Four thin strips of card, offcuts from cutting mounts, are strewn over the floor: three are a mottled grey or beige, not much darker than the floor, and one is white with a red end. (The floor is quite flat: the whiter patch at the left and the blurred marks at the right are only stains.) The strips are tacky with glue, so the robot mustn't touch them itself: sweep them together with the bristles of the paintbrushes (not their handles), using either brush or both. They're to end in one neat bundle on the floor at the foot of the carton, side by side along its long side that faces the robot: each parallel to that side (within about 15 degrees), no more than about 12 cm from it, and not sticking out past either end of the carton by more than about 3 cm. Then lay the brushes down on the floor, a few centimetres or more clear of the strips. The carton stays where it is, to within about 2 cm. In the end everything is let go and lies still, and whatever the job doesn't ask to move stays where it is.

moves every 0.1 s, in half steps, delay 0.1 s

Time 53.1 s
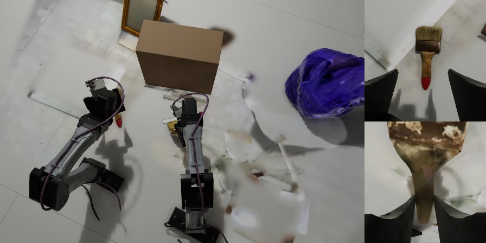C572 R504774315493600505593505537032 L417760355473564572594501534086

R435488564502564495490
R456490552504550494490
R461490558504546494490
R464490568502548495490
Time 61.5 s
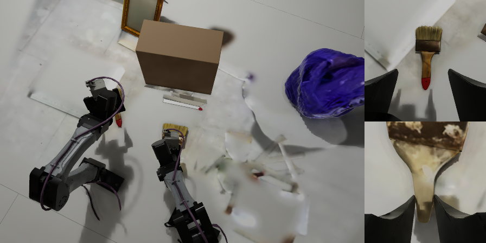C572 R485789301503587548600499496032 L417760355473564572594501534086

R500502500500500500530
R500500500500500500525
hold
hold
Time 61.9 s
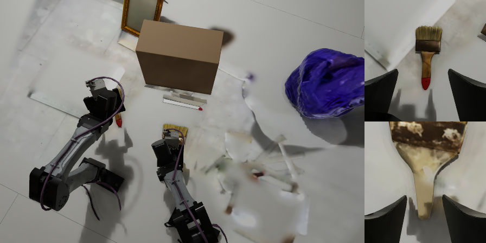C572 R485789301503587549600499496060 L417760355473564572594501534086

hold
hold
R497452508505500502527
R492404517513500505526
R491356522519500508515
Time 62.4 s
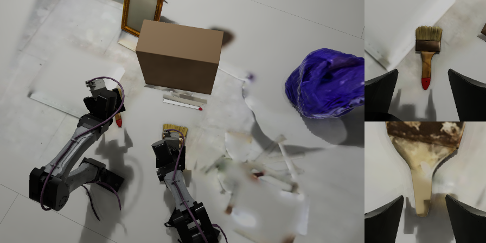C572 R486788299505589545600497496079 L417760355473564572594501534086

R488330526525500510500
R494350507517500508500
R498374496513500505500
R498402496512500506500
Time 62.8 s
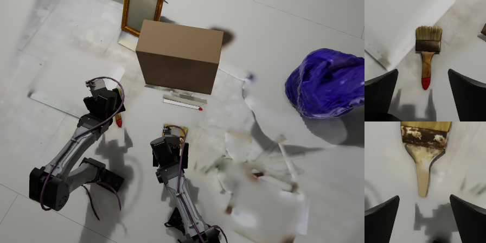C572 R487767299503587549600499496086 L417760355473564572594501534086

R497418499512500506500
R496450502506500504500
R496474502
R496488502501500502500
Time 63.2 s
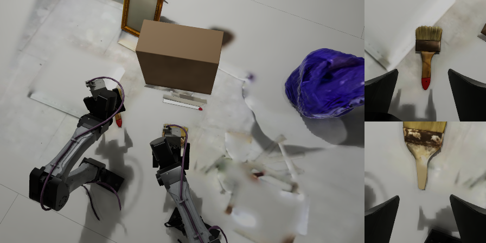C572 R487758297503586550600500496086 L417760355473564572594501534086

R497496499500500500500
R497500499497500499500
R499506498
R498510496495500498500
R498506496
R498506496
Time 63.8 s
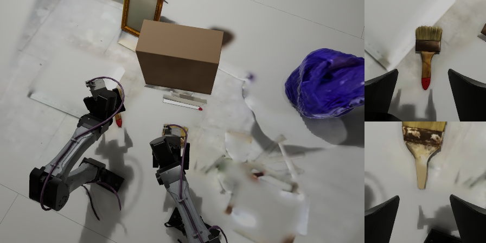C572 R487759297503587549600499496086 L417760355473564572594501534086

R498502496
R498500496
R500500496
R498500496
R498500496
R498500496
R498500496
R500500496
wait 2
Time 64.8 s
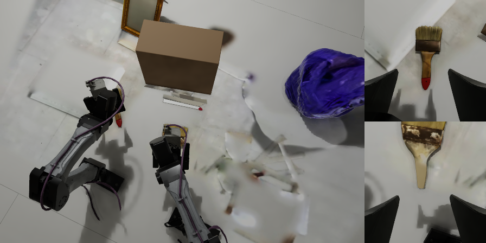C572 R487760297504588548600498496086 L417760355473564572594501534086

hold
hold
hold
hold
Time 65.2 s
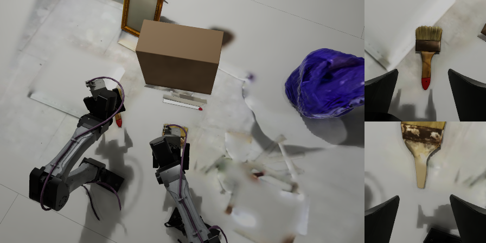C572 R487760296504588548600498496086 L417760355473564572594501534086

hold
hold
hold
hold
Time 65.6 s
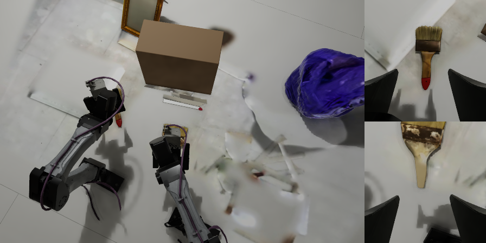C572 R487760296504588548600498496086 L417760355473564572594501534086

hold
hold
hold
hold
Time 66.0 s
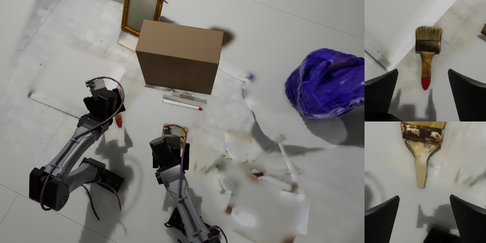C572 R487760296504588548600498496086 L417760355473564572594501534086

done
